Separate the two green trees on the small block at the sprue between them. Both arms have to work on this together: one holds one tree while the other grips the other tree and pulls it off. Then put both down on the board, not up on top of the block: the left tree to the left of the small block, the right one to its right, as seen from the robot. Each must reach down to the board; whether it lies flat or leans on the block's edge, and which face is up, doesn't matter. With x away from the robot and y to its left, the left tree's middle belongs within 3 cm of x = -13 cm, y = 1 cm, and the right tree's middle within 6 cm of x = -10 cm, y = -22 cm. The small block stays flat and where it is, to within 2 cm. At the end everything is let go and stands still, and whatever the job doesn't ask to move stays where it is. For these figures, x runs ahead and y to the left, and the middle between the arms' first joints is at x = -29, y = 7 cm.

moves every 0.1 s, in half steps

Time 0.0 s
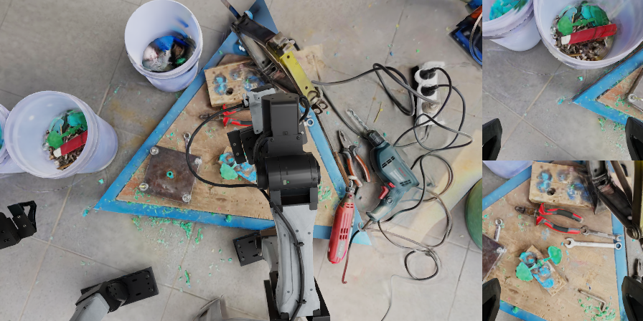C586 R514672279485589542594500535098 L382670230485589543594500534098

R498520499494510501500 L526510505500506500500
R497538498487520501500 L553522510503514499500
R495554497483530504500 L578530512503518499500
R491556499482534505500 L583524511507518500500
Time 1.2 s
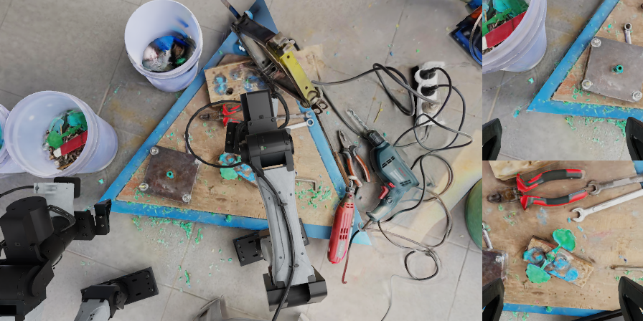C586 R512696276494598520599508493093 L417685236501588547600498502097

R493556500483536504500 L569522519510510499494
R493554500483536504500 L566518519510510499500
R492556497482536502494 L567518522511510498500
R492558497482536502494 L567522525511512498500
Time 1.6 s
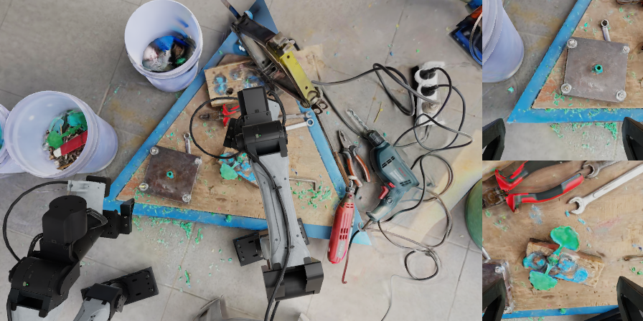C586 R511705275496599512597507475089 L429690238506587549600498491093

R491556496482534502500 L566524524508512498500
R489556495481534504500 L569528526508512498500
R487556494481536504500 L571530527508512498500
R488554492481534504500 L569528526508512498500
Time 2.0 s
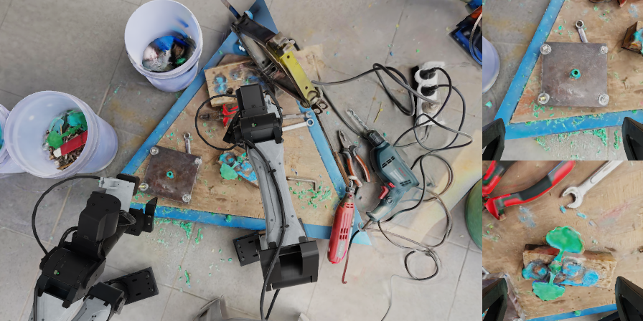C586 R510714274496600503591505458087 L441696240511586550598498481093

R488552492480534506500 L571528527508514498500
R488546492478536505500 L574528529508514498500
R489540491480534506500 L571528527508514498500
R493536488481532504495 L572530528508514498495
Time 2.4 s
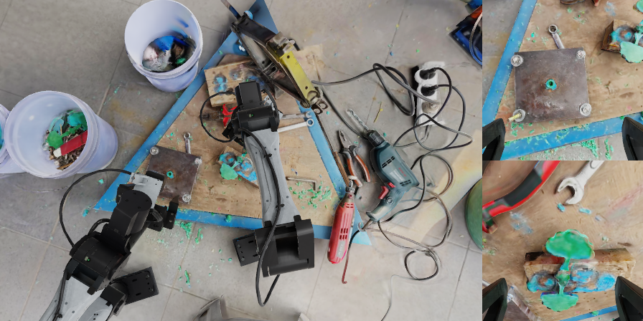C586 R508721275494600496583503445086 L453701243517585550596498471092

R494530487481528504495 L572530528509516497495
R494526487483524504500 L571528527509516497500
R497520486486518503500 L574532526509516497500
R500514488490512501500 L577532528509518497500
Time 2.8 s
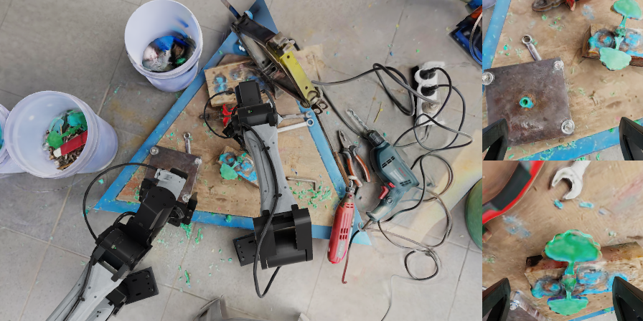C586 R507725274492599492577501437083 L464707246522584550593498462088

R500512488493506500500 L575532527508518498500
R502510489493504500500 L574534529508520498500
R501510487491504499500 L577534528508520498500
R501506487493502500500 L576530530509520497500
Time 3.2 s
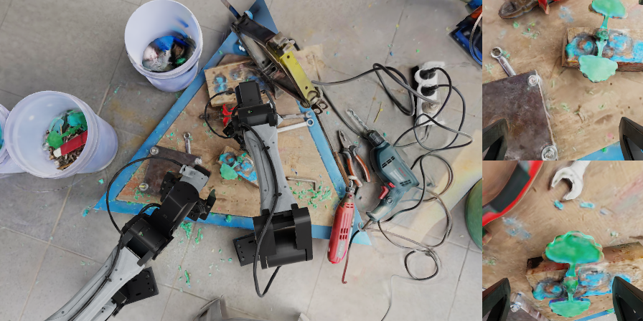C586 R507726274491599492576501436083 L475716249525584548589500454088

R503506488491502499500 L571524530510522495500
R501504487493502500500 L563512531512522493500
R503504488493502500500 L559504531512522493500
R503504488493502500500 L551498524510520492500
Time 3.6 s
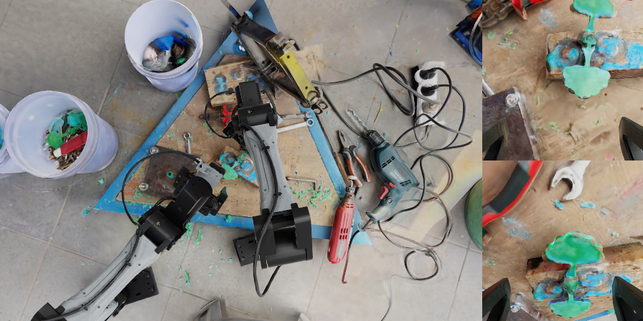C586 R507726274491599492576501435083 L481722252529583547585501447088

R503504488493502500500 L548496522510518492500
R503504488491502499500 L541494517507516493500
R504504486491502499500 L537496517506514494500
R503504488491502499500 L535496516506514494500
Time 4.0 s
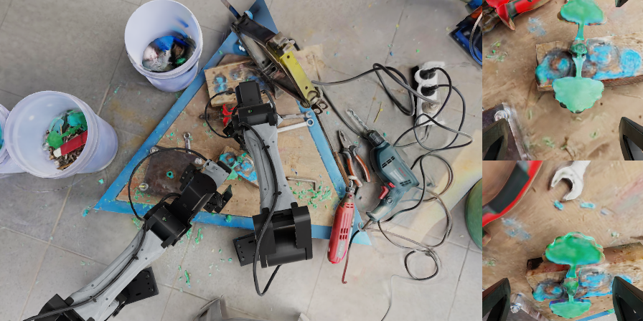C586 R507726274491599491576501435083 L485724253532582547582501442088

R503502488493502500500 L532496513506512494500
R503500488493502500500 L529496514506510494495
R503500488494502498500 L529498514503508495495
R501500487494500498500 L525496514503506495500
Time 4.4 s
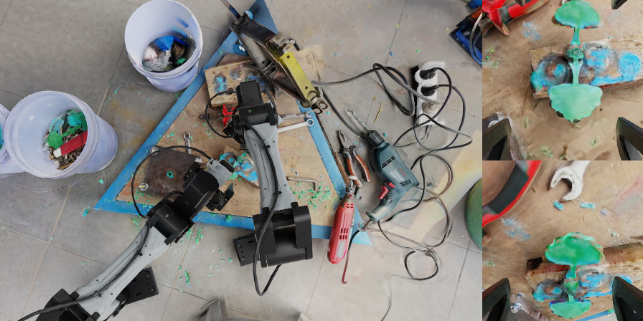C586 R507726274491599491576501435083 L486725255534582547580501440084

R501500487494500498500 L522492510503506495500
R501500487494500498500 L519488508503506495500
R503500488494500498500 L519486508503506495500
R503500488494500498500 L517488506502504497500
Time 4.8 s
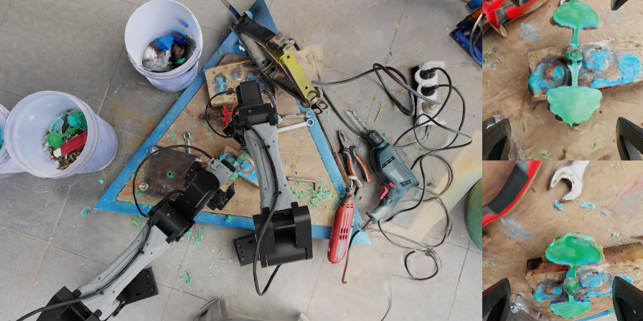C586 R507726274491599491576501435083 L487726255534581547580501440084

R503500488494500498500 L517488506502504497500
R501500487494500498500 L517488506502504497500
R503502488494500498500 L516490505502504497500
R502502489 L516490505
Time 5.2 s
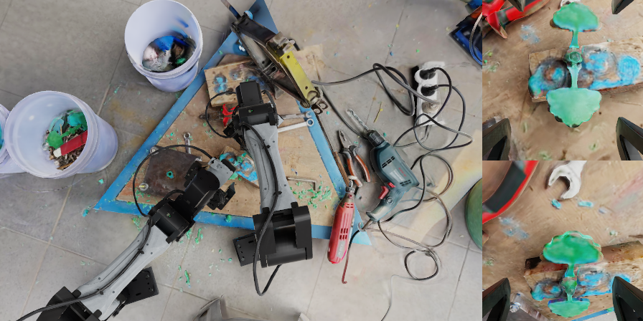C586 R507726274491599491576501435083 L487725255535581547580501440084

R501500491 L516490505
R501500491 L516490505
R501502491 L516490505
R503502492 L516490505
R503502492 L514492504
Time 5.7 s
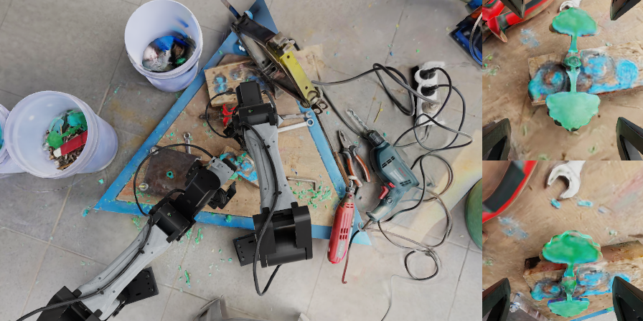C586 R507726273491599490576500435083 L488724256536581547580501439084

R503502492 L509496501
R501502491 L506500499
R501502491
R502500494
R502500494
R500500496
R500500496
R500500496
R500500496
R500500496
R500500496
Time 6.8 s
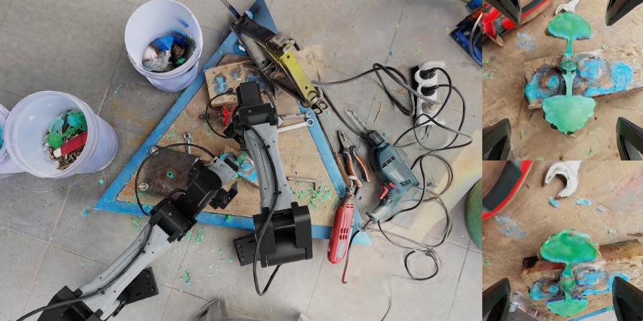C586 R507726273491599489576500435083 L489724256537580547579500438084

hold
hold
hold
hold
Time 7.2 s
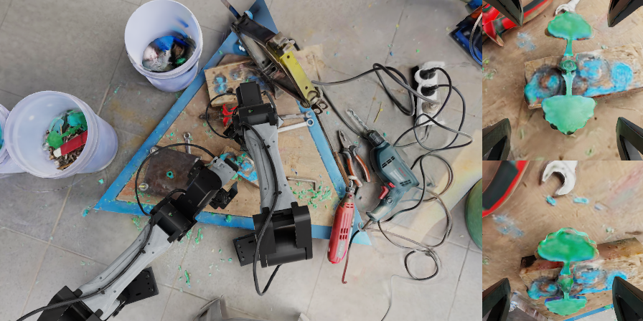C586 R507726272491599488576499435083 L489724256537580547579500438084

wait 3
R504516500 L506504506
R507528497 L512508510
R507538497 L516510513
R508536503 L515508510
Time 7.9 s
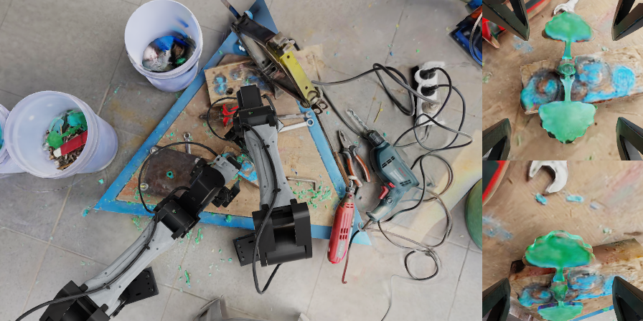C586 R508730270492599486576497435083 L491726257536581546579500438084

R505530510506502502500 L512504510
R504520512506500502500 L509500508
R502518511506500502500 L506498509
R500518512 L506500509
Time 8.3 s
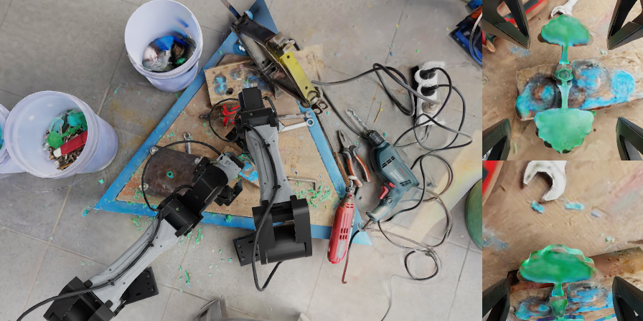C586 R508733270492599487575497434083 L492727258537581546578500438084

R502522508 L506502509
R501522510 L509502508
R501518510 L506502506
R501512510 L504500505
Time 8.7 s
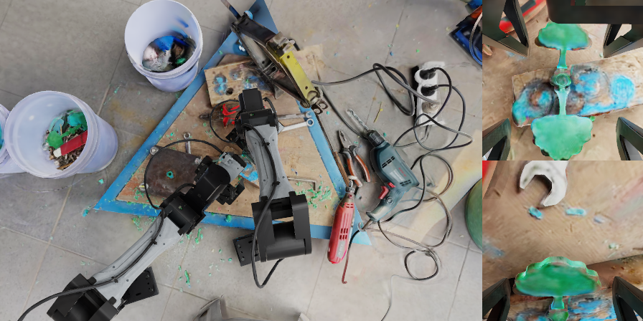C586 R508735271492599487575497434083 L494727259537581546578500437084

R500506507 L500498504
R501506506 L500498504
R501504506 L500498504
R500504504 L498498503
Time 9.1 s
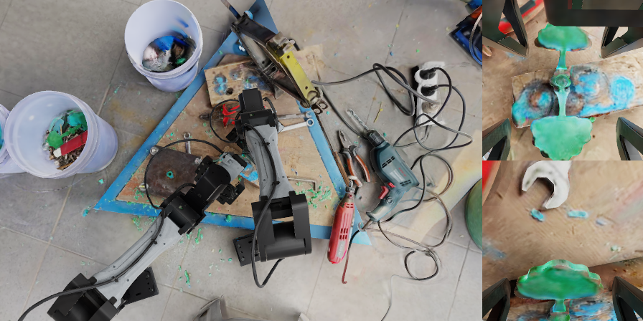C586 R508736271492599487575498434083 L494727259537580546578500437084

R500504504 L498498503
R500504504 L498498503
R501504506 L498498503
R501504506 L498498503
R500502504 L498498503
R501502503 L498498503
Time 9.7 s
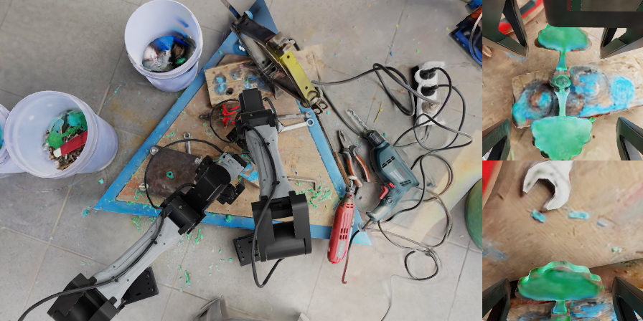C586 R508736271492599488575498434083 L494727259537580546578500437084

hold
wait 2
R501502503
hold
hold
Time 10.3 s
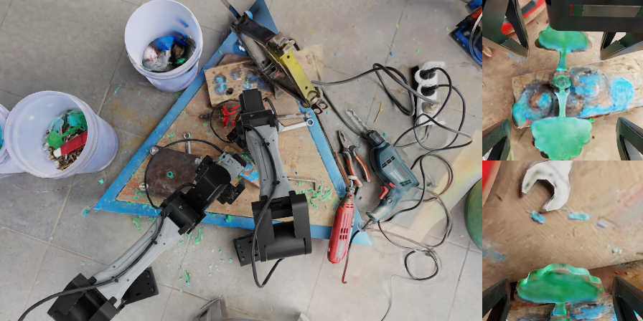C586 R509736271492599488575498434083 L494727259537580546578500438084

hold
hold
R501498503502498501495
R499498502502500501495
R499498502502500501494
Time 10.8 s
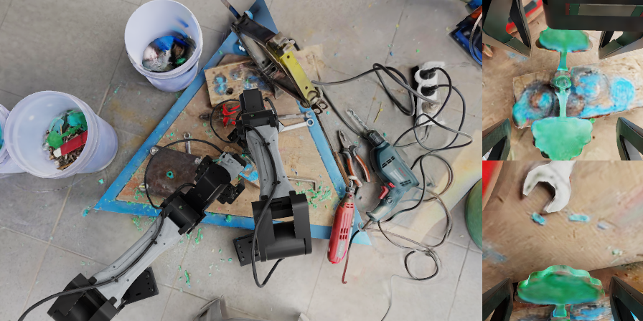C586 R509736271491599488575499434078 L494727259537580547578500438084

R499498502500500500494
R499498502500500500494
R499498502500500500494
R499498502500500500494
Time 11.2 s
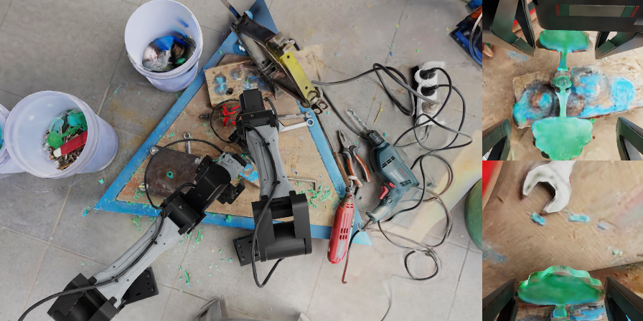C586 R509737271491599488575499434069 L494727259537580547578500438084

R499498502500500500494
R499498502500500500494
R499498502500500500494
R499498502500500500494
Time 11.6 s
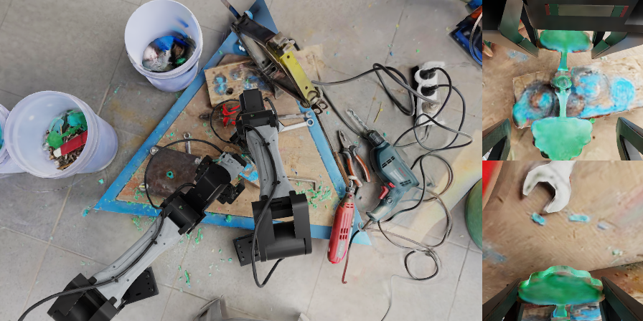C586 R509737271491599488575499434061 L494727259537580547578500438084

R499498502500500500494
R499498502500500500495
R499498502500500500495
R499486502500500500507
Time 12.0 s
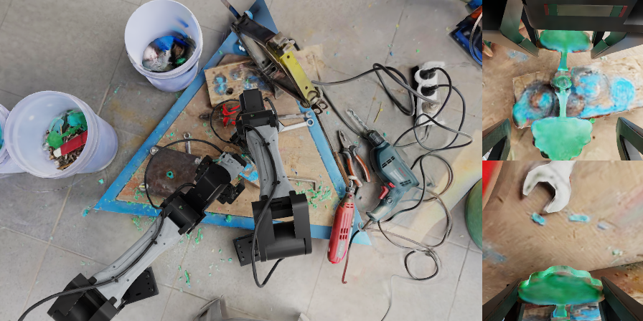C586 R509736271491599488575499434061 L494727259537580547578500438084

R499476502
R499456502
R499442497
R500452496
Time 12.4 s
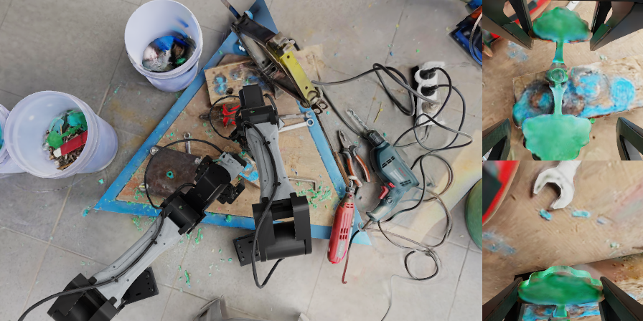C586 R508732273491599488575498434061 L494727259537580547578500438084

R501466491
R502478489
R501482491
R500482496
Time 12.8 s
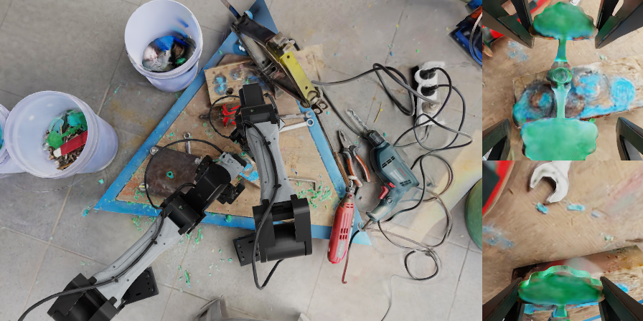C586 R509731272492599486575497434061 L494727259537580547578500438084

R501482498
R500482500
R500482500506500502500
R500482500506500502500
R500482500506500502500
R500484500
R500484500
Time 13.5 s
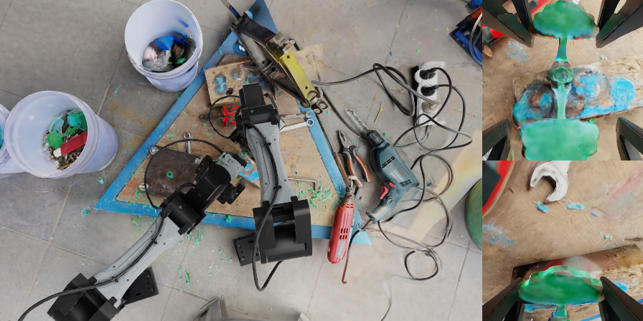C586 R509730272492599487575498434061 L494727259537580547578500438084

R500486500
R498490499
R499492497
R498492499
R501492498
R499492497
R498492499
R498492499
R499492497
R501492498
R501492498
R498492499502496501505
R498492499503492502500
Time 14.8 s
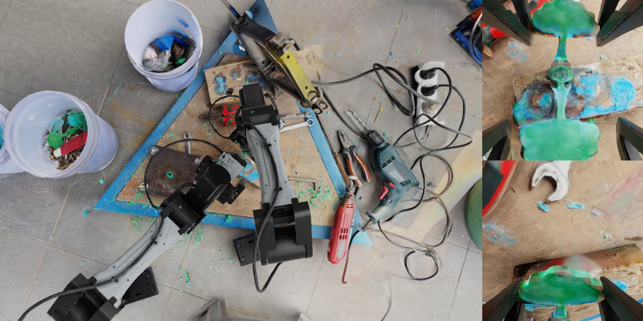C586 R509729272492599487575498434061 L494727259537580547578500438084

R498492499503492502500 L500500500500502500495
R500492500503494502500 L500500500500502500495
R498492499 L500500500500502500490
R498492499 L501500498500502500490
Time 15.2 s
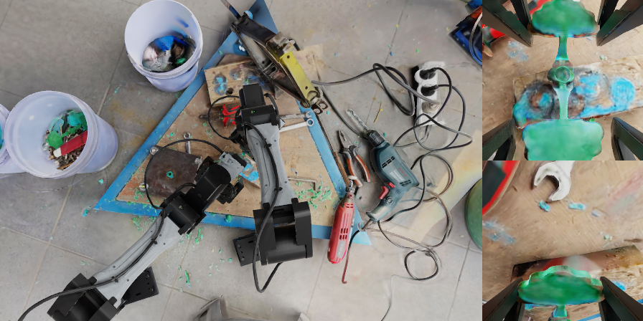C586 R509729272492599487577498436061 L494727259537580547578500438073

R500492500 L501500498500502500490
R498492499 L501500498500502500490
R498492499 L501500498500502500490
R498492499 L501500498500502500490
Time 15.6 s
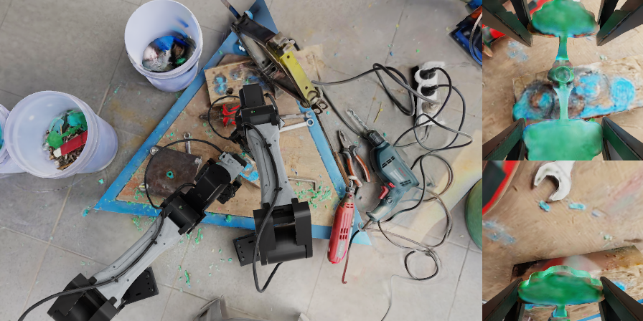C586 R509729272492599487577498436061 L494727259537580547578500438059

R498492499 L501500498500502500490
R500492500 L501500498500502500490
R500492500 L501500498500500500495
R501494498 L501500498500500500495
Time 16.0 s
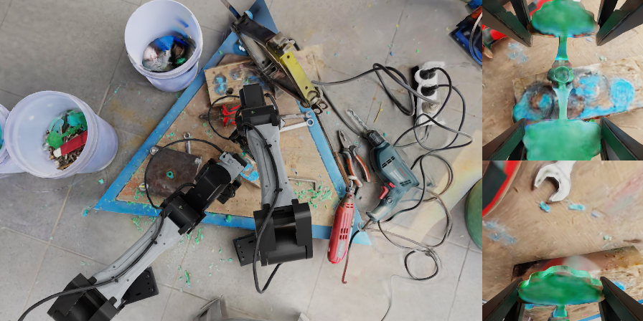C586 R509729272492599488577499436061 L494727259537580547578500438057

R504494505 L498502499500500500495
R508494510 L498502499500500500505
R512492518
R517492525
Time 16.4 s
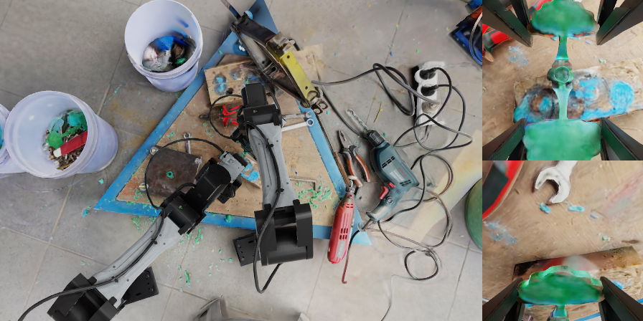C586 R510728273491599488577499436061 L495726260538579548578501437057

R519496529 L496506495
R518500531 L491510492493498503500
R515504529 L490512489492498505500
R512508522 L494508494
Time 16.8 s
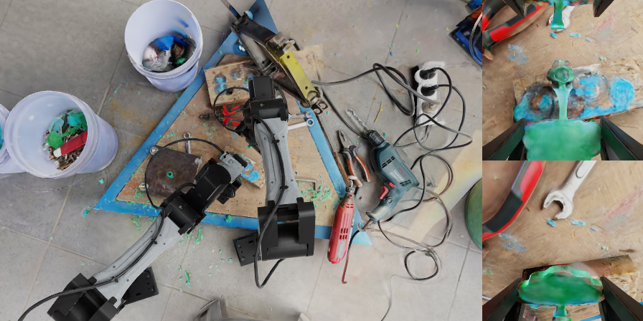C586 R512726277490599491577502436061 L494727259537580547577501437057

R512510515 L499502497
R515510514495500497500
R516510515
R511510512
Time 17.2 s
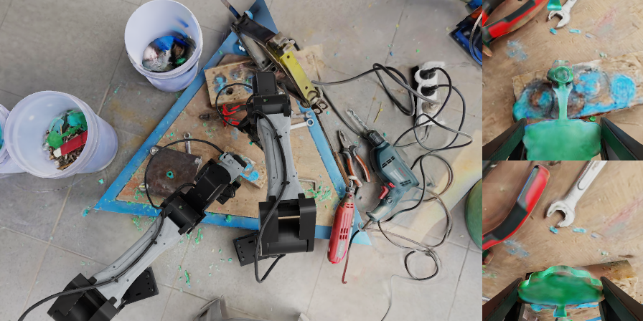C586 R513726279490599491577502436061 L494727259537581546577501437057

R508512505495498497500
R506512502495498497500
R506512502495498497500
R506512502
